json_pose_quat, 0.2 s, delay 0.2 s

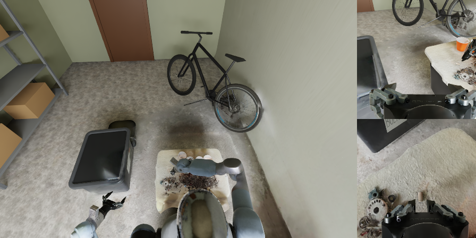R 519 108 46, 25 32 -91, 79 -62 0, 23. L 302 456 238, 77 -30 -56, -37 -93 0, 103. Camera -48 61 1356, 67 -3 -74, -5 -100 -1
{"right": {"position": [0.519, 0.108, 0.046], "rotation": [0.093, -0.880, -0.427, -0.188], "gripper": 0.023}, "left": {"position": [0.302, 0.456, 0.238], "rotation": [0.087, 0.867, -0.164, 0.462], "gripper": 0.103}}

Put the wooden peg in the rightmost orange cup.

{"right": {"position": [0.525, 0.113, 0.031], "rotation": [0.092, -0.879, -0.427, -0.190], "gripper": 0.022}}
